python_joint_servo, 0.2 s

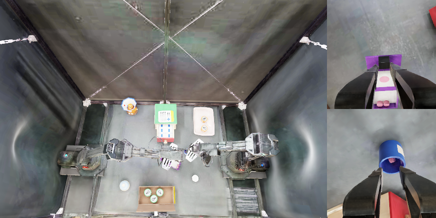R joints -7 -4 46 -12 37 -143, 67 -160 53, 14 20 -97, -80 59 0, 19. L joints -1 43 -35 8 104 -161, 11 -1 108, 14 35 -92, 93 -37 1, 14. Camera -212 17 1258, 43 -1 -90, 1 -100 1
right.servo_j([-0.128, -0.070, 0.796, -0.203, 0.643, -2.494])
right.gripper.move(0.019)
left.servo_j([-0.022, 0.743, -0.603, 0.148, 1.818, -2.807])
left.gripper.move(0.014)

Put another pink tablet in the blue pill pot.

left.servo_j([-0.021, 0.737, -0.593, 0.145, 1.807, -2.805])
left.gripper.move(0.000)
